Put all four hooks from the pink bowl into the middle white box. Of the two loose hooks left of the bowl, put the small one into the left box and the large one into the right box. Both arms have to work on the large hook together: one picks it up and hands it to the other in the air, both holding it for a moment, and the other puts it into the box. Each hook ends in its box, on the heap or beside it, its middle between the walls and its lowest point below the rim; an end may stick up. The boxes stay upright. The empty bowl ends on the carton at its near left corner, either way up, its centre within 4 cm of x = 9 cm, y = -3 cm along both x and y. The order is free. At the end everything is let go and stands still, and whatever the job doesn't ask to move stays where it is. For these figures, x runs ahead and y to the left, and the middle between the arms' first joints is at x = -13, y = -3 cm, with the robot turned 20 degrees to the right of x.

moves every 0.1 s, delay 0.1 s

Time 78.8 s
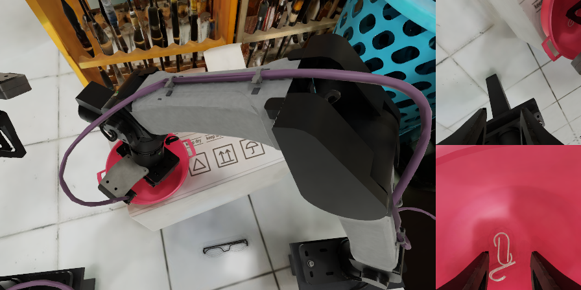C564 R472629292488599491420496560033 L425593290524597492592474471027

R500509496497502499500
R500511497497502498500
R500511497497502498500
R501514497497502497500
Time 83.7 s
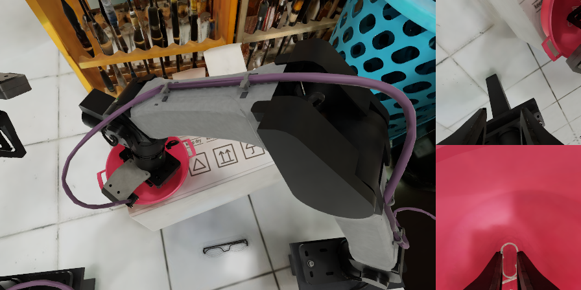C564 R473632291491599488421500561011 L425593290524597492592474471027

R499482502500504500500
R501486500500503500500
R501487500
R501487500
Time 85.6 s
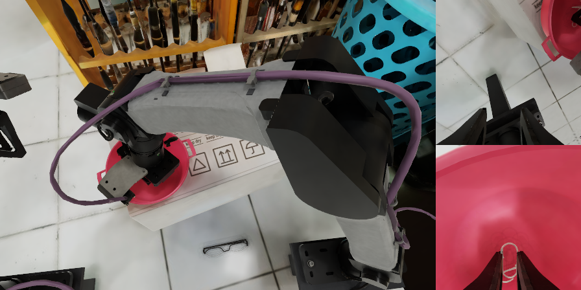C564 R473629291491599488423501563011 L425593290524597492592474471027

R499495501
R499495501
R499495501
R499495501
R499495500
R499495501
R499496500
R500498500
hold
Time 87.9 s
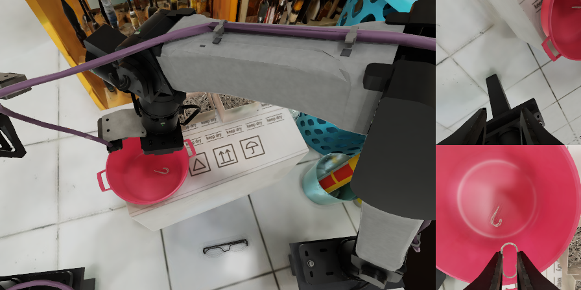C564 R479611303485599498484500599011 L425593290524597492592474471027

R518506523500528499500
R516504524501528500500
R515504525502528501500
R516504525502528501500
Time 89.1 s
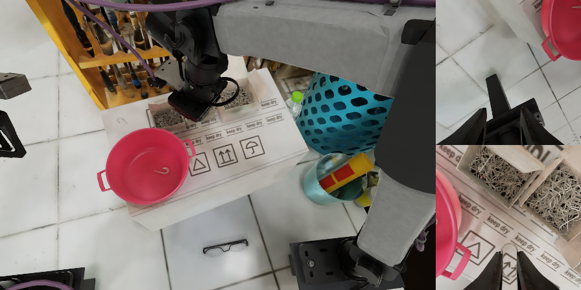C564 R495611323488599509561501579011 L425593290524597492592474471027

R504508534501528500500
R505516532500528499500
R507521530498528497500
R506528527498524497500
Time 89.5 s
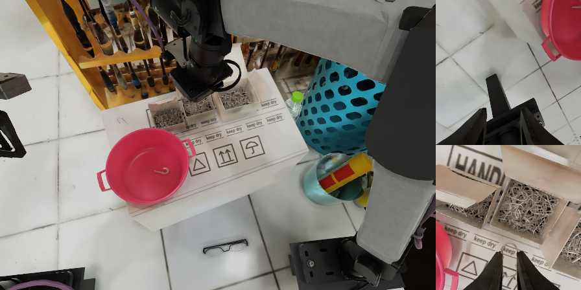C564 R496609332488598514580502560011 L425593290524597492592474471027

R504531525499519497500
R504532520499514497500
R502528517500510497500
R500525514501506498500
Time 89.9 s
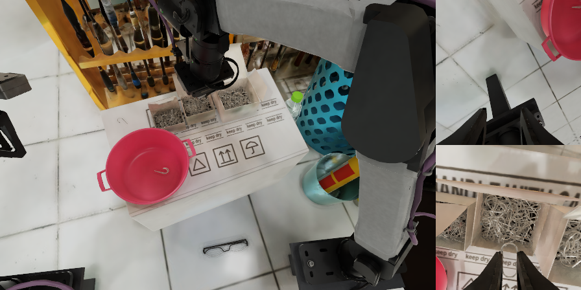C564 R498615336492599512589501546011 L425593290524597492592474471027

R499524513502503499500
R499524511
R500527509
R502531507500501497500
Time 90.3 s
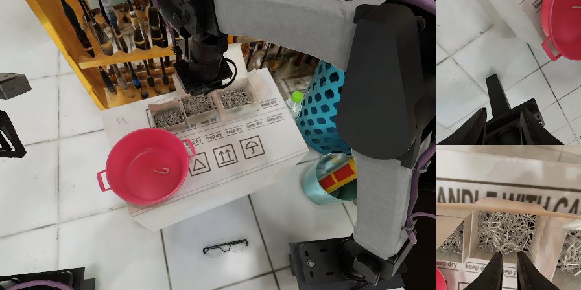C564 R496615339490598515589502545011 L425593290524597492592474471027

R503533506499501496500
R503533505499501496500
R504530505499501497514
R504526504500501497509
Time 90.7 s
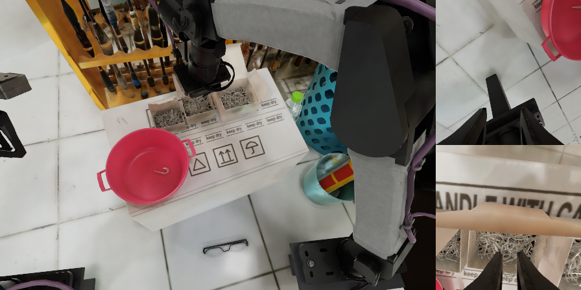C564 R496618339491599514589502545015 L425593290524597492592474471027

R504524504500501497500
R504522504500501497500
R504521504499501497500
R504521504499501497500
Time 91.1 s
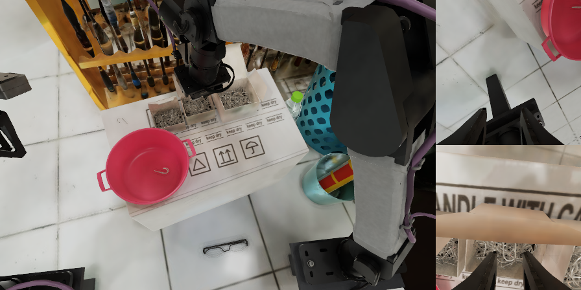C564 R496619339491598515590502545020 L425593290524597492592474471027

R504521503499501496500
R504521503499501496500
R504521503499501496500
R504521503499501497500
R503521504500501497500
R503518503500501497500
R503515503
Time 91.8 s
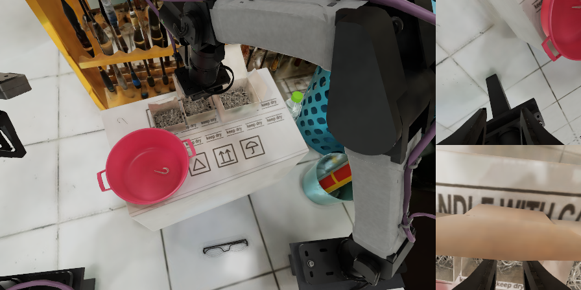C564 R496621339492599514590501544020 L425593290524597492592474471027

R503514502
R503514502
R503514501
R503514501
R503514501
R503514501
R503514501
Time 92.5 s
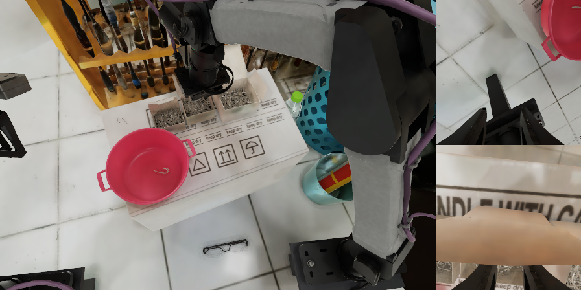C564 R496621340492599515590501544020 L425593290524597492592474471027

R503513501
R502510501
R501504501
hold
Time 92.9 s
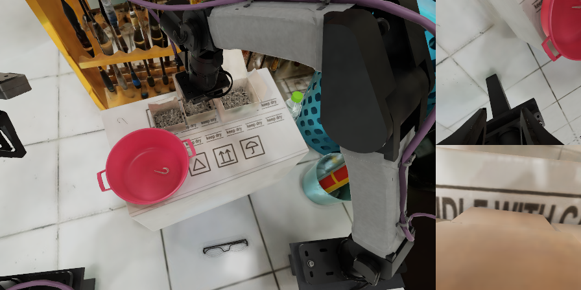C564 R497624340494599514590499544020 L425593290524597492592474471027

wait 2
R501476498
R501453494
R495441484500495501500
R488435474502489502500
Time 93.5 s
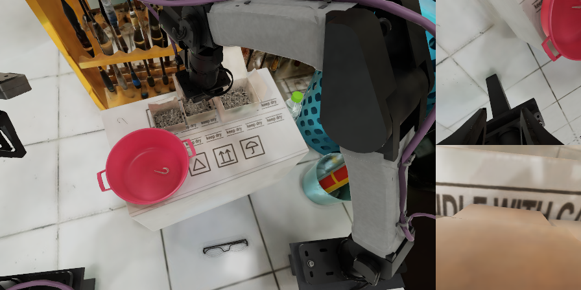C564 R497620340495599513590499543020 L425593290524597492592474471027

R483446462502482502500
R476458454502476503500
R481471466502480503500
R484481466501479502504
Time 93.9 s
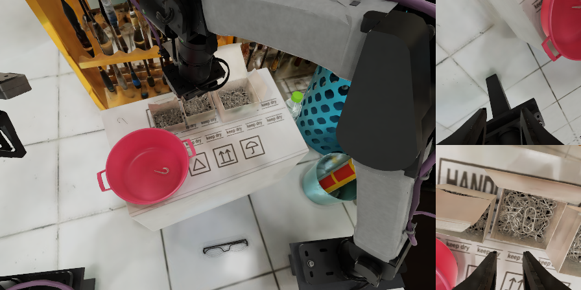C564 R491609329492599514581498558020 L425593290524597492592474471027

R482485464501477502500
R485485471501481503500
R479481467502479505500
R476479465502477506500
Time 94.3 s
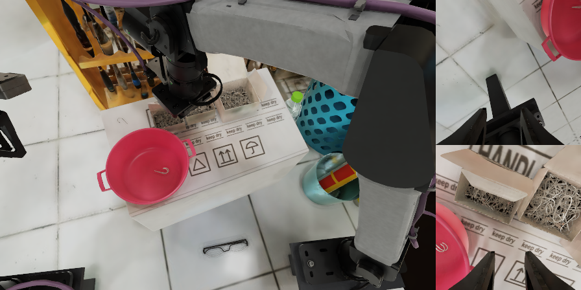C564 R488611321493599511570497571023 L425593290524597492592474471027

R481480472502481506500
R477480467501478506505
R476481465501477506505
R480482471501481506500
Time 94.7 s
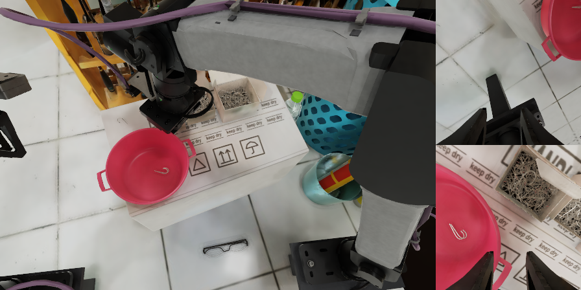C564 R483610313490599510556497583028 L425593290524597492592474471027

R479486466501478506500
R478489464501476507500
R482488472501481506500
R482498474501482507500
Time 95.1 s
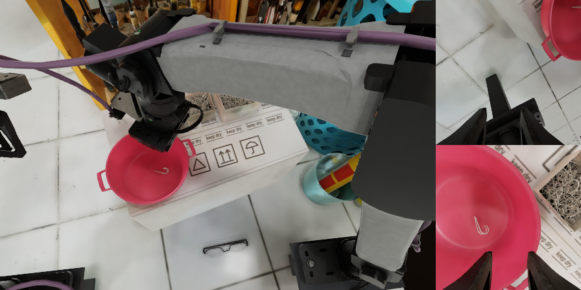C564 R478612303488599508539497592028 L425593290524597492592474471027

R484507480501484507500
R487512482501486506500
R487511487500489507500
R486509492500492507500
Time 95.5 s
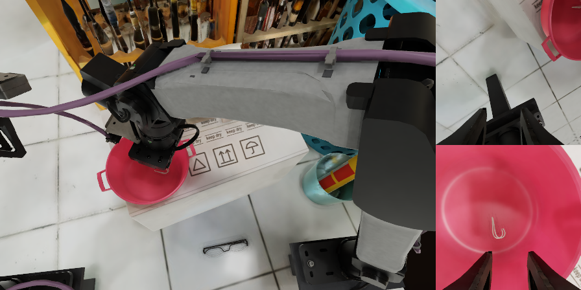C564 R476619299487599507529497596028 L425593290524597492592474471027

R489509495500495507500
R491509496500496505500
R492509496499496504500
R492507496499496504500
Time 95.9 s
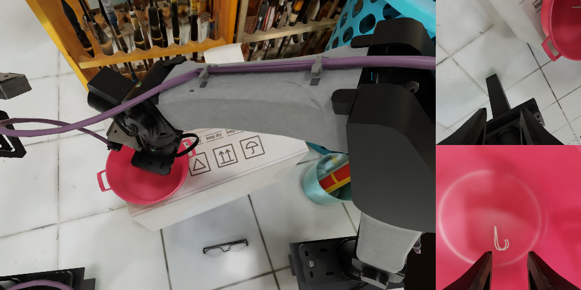C564 R476623299484598508527497596028 L425593290524597492592474471027

R493507496499497503500
R495508495498497502500
R495508495498497502500
R496508495498497502500
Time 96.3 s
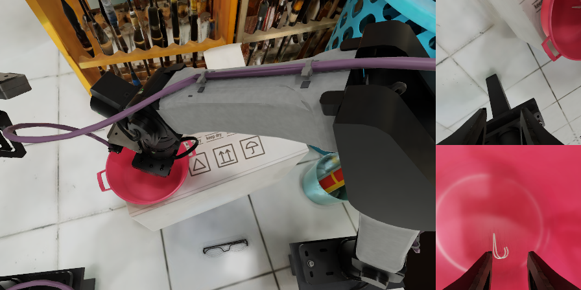C564 R475626299483598508527497596028 L425593290524597492592474471027

R496506494498497502500
R495502495498497502500
R495500495498497502500
R496499495498497502500
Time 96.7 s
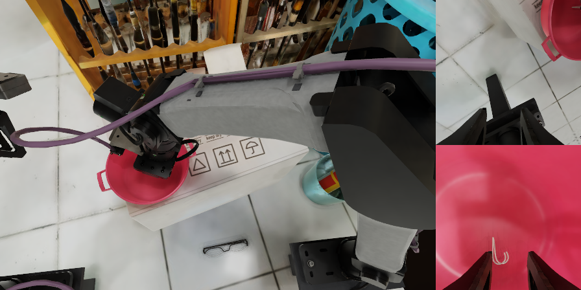C564 R475627299483598508527497596028 L425593290524597492592474471027

R496499494498497502500
R496499494498497502500
R496499494498497502500
R496498494498497502500
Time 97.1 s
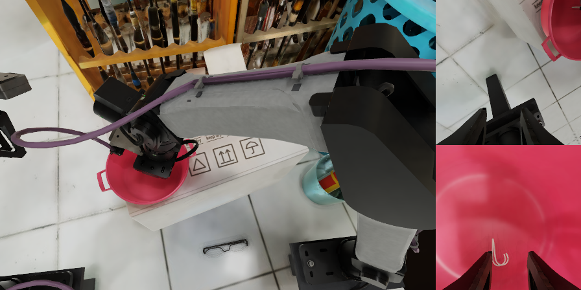C564 R475628299482598509526496596028 L425593290524597492592474471027

R497498494498497501500
R497498494498497501500
R497498494498497501500
R497498494498497501500
R497498494498497501500
R497498494498497501500
R497498495498498501500
R498498495
